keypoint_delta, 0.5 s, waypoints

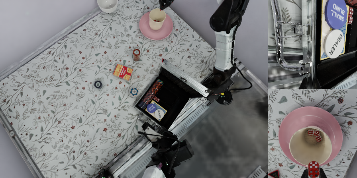R 148 606 568, -17 99 2, 57 8 82, 14. L 142 724 -30, 12 81 57, 52 -54 66, 11. Camera 759, 0 97 23, 100 0 0

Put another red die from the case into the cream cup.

R494518499492498505484499497 L501505501494504495506492510
